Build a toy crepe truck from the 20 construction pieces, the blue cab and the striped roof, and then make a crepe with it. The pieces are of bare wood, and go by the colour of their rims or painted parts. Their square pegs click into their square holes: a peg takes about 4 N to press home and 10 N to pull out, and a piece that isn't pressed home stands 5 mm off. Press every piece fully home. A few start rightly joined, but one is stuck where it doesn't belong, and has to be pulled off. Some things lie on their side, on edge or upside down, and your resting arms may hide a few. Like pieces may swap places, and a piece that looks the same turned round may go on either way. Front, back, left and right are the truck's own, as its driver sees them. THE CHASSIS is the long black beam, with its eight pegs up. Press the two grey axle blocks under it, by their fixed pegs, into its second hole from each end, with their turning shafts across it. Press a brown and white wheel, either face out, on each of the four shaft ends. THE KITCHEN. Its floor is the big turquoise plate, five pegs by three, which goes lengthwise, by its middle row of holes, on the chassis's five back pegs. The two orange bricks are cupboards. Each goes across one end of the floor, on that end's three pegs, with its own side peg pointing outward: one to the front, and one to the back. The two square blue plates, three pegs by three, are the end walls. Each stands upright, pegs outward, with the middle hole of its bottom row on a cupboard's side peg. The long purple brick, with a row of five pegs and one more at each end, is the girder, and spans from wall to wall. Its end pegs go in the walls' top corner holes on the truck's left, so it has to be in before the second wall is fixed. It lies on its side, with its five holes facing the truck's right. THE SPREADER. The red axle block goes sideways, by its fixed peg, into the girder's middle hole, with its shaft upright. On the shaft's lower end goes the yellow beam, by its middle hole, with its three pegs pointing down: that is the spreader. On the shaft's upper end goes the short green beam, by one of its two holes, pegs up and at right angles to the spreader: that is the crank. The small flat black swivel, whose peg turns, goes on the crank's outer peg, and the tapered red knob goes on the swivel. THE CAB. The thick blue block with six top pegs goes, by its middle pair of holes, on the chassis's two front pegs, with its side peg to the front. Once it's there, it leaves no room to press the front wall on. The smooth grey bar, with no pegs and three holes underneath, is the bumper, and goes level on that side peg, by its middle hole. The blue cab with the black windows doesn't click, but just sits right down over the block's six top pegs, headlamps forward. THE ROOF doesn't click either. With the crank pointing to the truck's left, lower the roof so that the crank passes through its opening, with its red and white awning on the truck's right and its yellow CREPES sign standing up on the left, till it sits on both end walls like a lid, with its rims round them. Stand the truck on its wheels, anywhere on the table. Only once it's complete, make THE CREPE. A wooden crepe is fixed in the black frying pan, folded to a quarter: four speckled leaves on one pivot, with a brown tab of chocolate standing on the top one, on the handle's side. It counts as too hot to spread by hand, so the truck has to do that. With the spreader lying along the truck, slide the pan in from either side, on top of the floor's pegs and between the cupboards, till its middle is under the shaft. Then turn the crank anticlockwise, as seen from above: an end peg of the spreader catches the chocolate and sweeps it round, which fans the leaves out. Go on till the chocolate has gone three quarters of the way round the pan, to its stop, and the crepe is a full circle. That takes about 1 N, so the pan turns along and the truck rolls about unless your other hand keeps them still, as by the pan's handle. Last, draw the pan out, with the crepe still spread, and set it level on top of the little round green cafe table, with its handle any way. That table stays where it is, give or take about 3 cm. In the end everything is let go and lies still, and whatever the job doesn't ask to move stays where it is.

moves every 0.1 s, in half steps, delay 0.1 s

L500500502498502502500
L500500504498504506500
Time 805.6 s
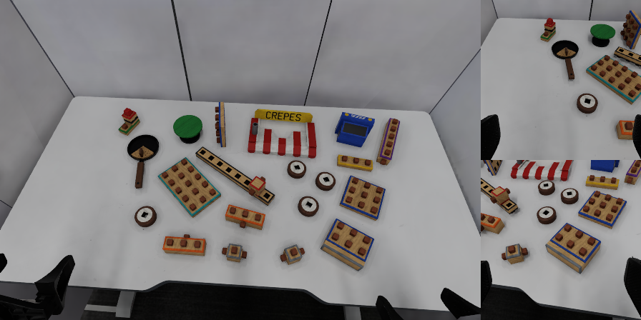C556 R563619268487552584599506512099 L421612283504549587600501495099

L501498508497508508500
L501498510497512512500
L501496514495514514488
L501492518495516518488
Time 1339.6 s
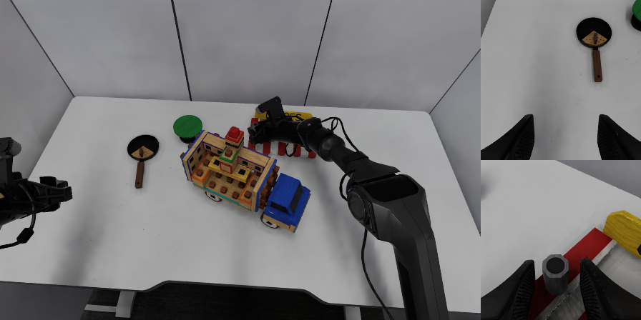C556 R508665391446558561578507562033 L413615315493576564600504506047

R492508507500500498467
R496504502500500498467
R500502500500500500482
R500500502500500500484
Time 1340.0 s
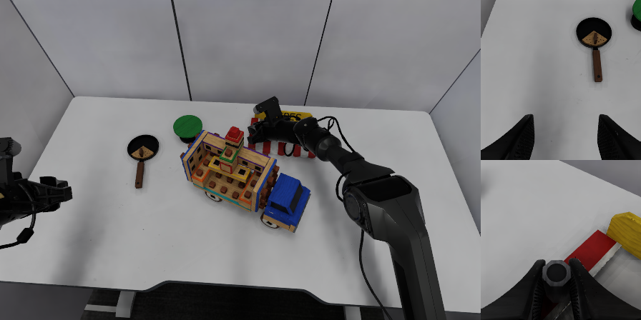C556 R506666392446558561578507562017 L413615315493576564600504506047

R500500502500500500484
R500500500500500500484
hold
hold
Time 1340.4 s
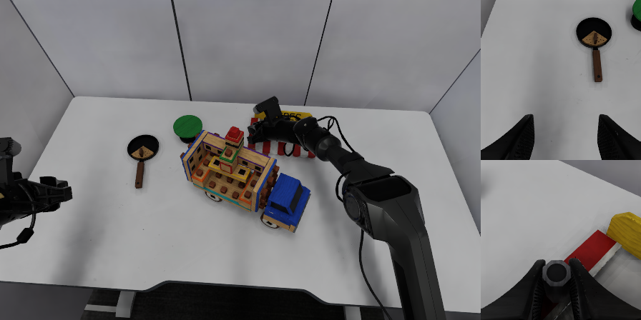C556 R506666392446558561578507563017 L413615315493576564600504506047

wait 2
R500490502
R498480502
R496468502
R494454504504498500490
R486434507508498501490
R481416511512498503490
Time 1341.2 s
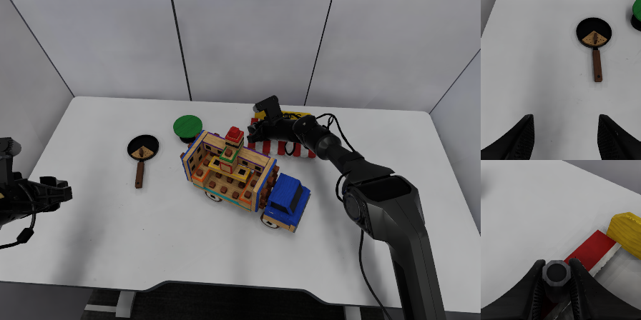C556 R506665392446560559578509562017 L413615315493576564600504506047

R469392516518496505490
R459378517522496504490
R451362518525496506490
R447352516527496506490
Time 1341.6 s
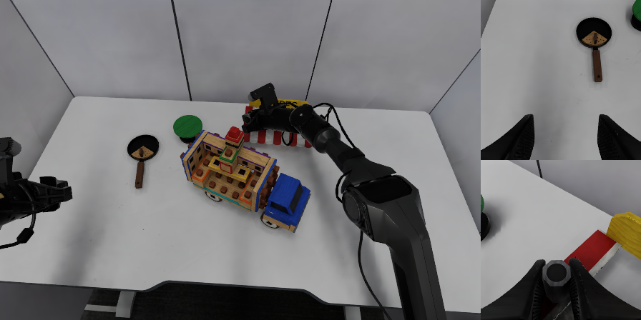C556 R501653394444555562576506564017 L413615315493576564600504506047

R447346510529496508490
R450344504529496508490
R454342497529496508490
R457340493529498510490
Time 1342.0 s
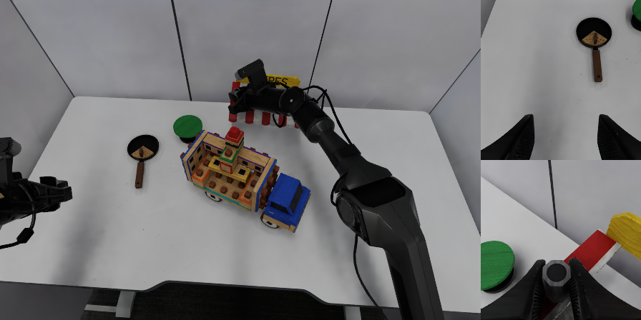C556 R492633396440544567574500567017 L413615315493576564600504506047

R463340487529500510490
R465340483529500512490
R468338474529500512490
R472338470529502514490
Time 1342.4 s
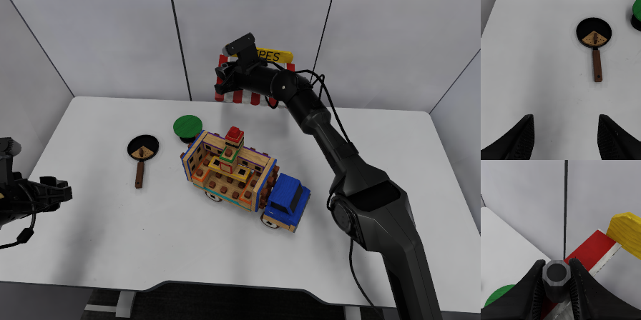C556 R485611395437532571574496567017 L413615315493576564600504506047

R475338462527502514490
R477338456527502516490
R467354438517506515490
R456370423507510514490
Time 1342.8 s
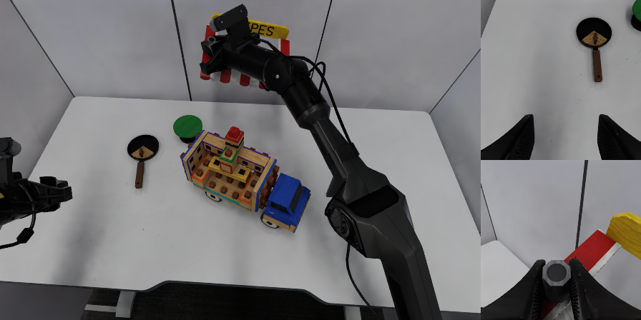C556 R479591389436521574574493567017 L413615315493576564600504506047

R449382410497516516490
R448392402493520519490
R459414405487526519490
R471432412485530517490
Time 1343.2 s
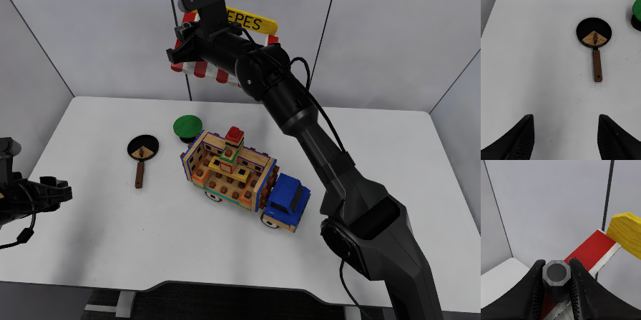C556 R469576375441519578580501561017 L413615315493576564600504506047

R490456443489524513490
R501496462488520503490
R504528474488518495490
R506548477485518489490
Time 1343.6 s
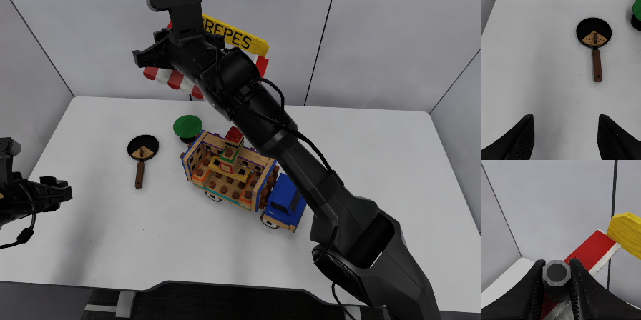C556 R464574365450525583586510549017 L413615315493576564600504506047

R508558473485516485490
R505560464487514485490
R509556461489512485490
R515550459491514487490
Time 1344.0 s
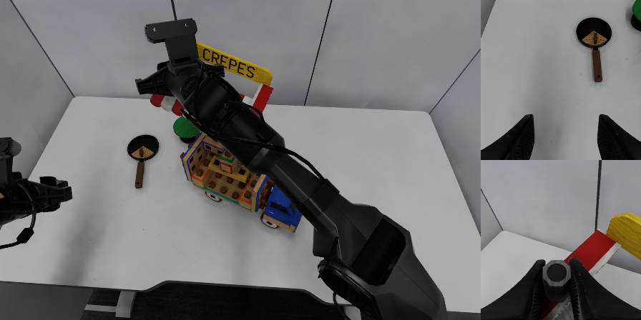C556 R465588360461540583591506540017 L413615315493576564600504506047

R519546458493512486490
R519534464497510488490
R518526471499508490490
R516518479501506492490
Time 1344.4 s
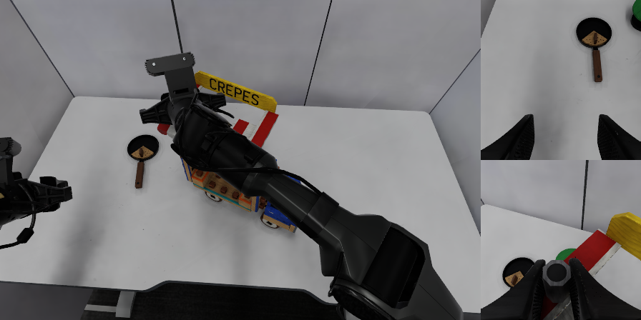C556 R467599354470548582594501534017 L413615315493576564600504506047

R517512483504506494490
R513508487504504496490
R509504489506502498490
R508500493
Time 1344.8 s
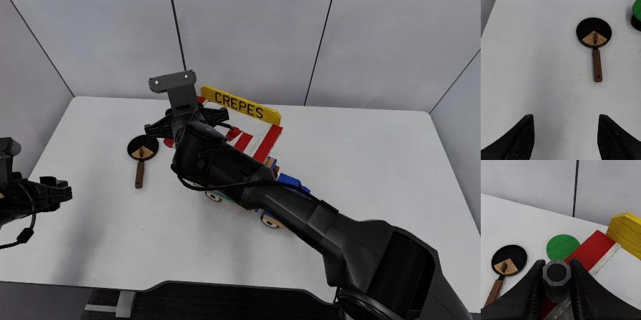C556 R470605351475551582595497530017 L413615315493576564600504506047

R506496494
R500490496506498502490
R498488496506498502490
R496490494506496502490
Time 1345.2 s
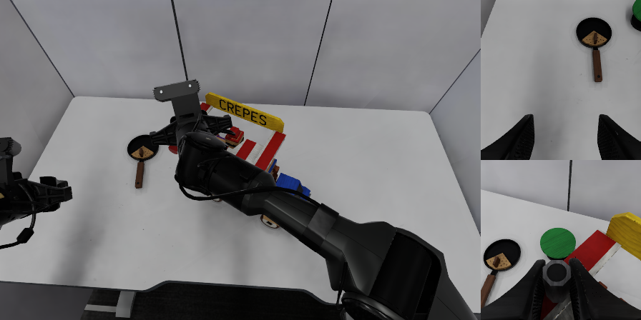C556 R471609350478552583596496528017 L413615315493576564600504506047

R498492494506496502490
R498486496506496502490
R496478498506496504490
R496474498506496504490
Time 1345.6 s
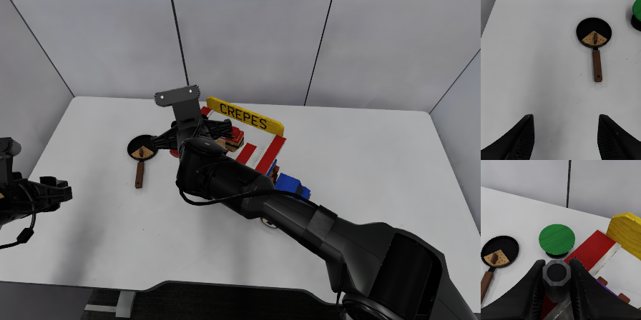C556 R472611349478552583596495528017 L413615315493576564600504506047

R496474498506496504490
R496474500506496504490
R496478500506496502490
R496488500
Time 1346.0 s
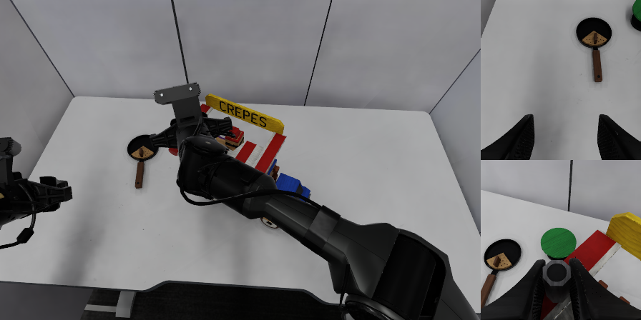C556 R471609349477550583596496529017 L413615315493576564600504506047

R498494500
hold
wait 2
R498528500
R498550500
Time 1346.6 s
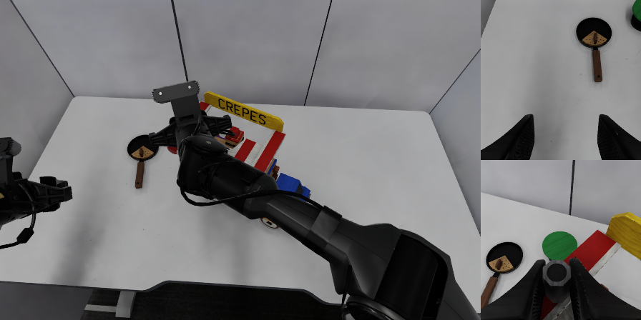C556 R471608349476549584595495530017 L413615315493576564600504506047

R496562500
R498548500
R496542500
R496544500
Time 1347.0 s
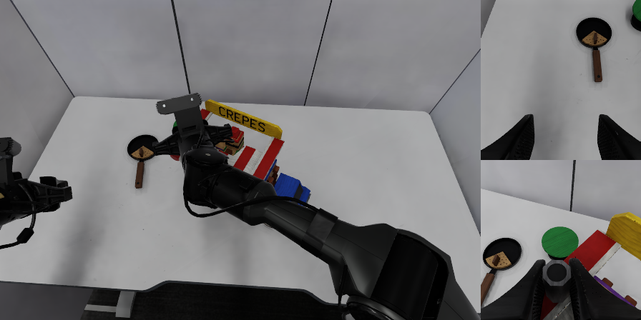C556 R471614349475548584595496530017 L413615315493576564600504506047

R496548500
R498548500498500496490
R498544502
R498540502
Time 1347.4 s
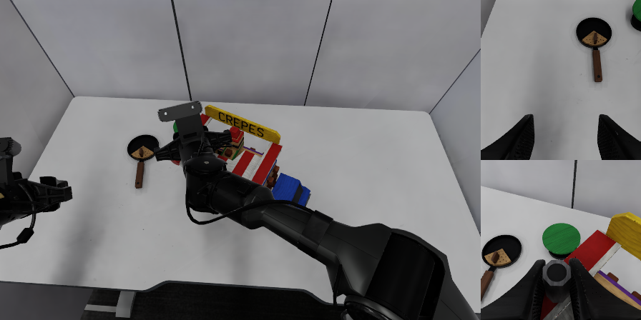C556 R470618349475547584595496531017 L413615315493576564600504506047

R500538502
R500538502
R500538502
R500532502
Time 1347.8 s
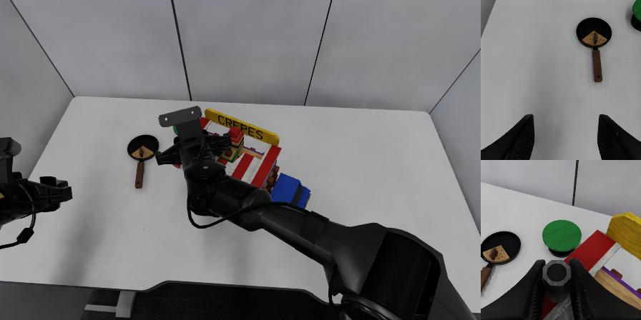C556 R470621349475547584595495531017 L413615315493576564600504506047

R502526500
R502522500
R502520500
R502520500
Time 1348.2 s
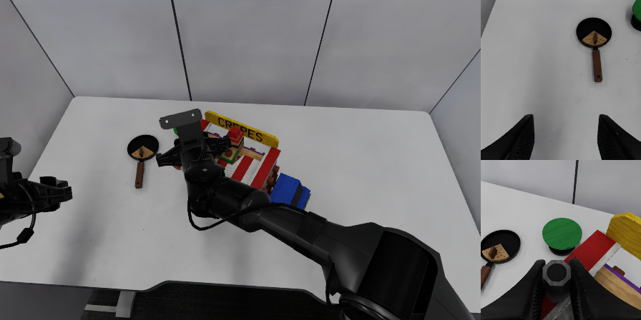C556 R470622349475547584595495531017 L413615315493576564600504506047

R502520502
R502518502
R502512502
R502506500
hold
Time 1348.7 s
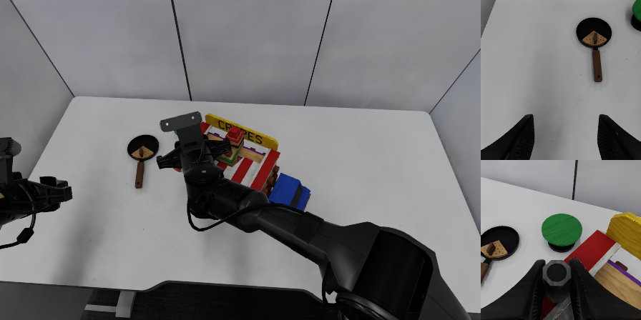C556 R470624349475549584595495531017 L413615315493576564600504506047

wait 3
R502500500
R504502500
R502506500
R502508500
R500510500
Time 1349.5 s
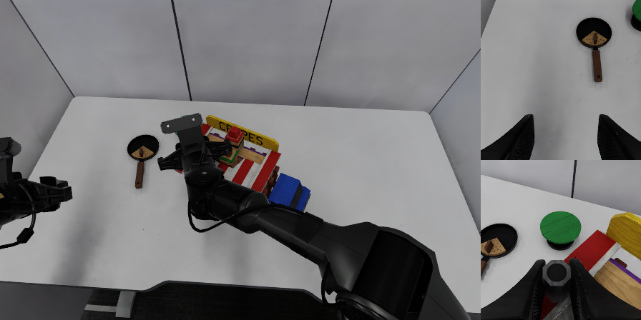C556 R470625349476549584595494531017 L413615315493576564600504506047

R500514500
R498516500498500500490
R498518500
R500510502
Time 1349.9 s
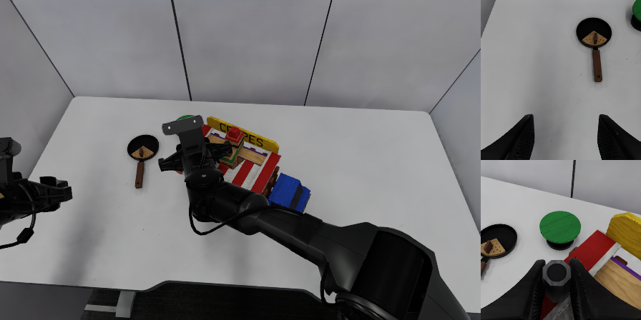C556 R471626349476548584595495530017 L413615315493576564600504506047

R500502502500500500490
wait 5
R500502502500500500517
R500502502500500500517
R500502500500500500513
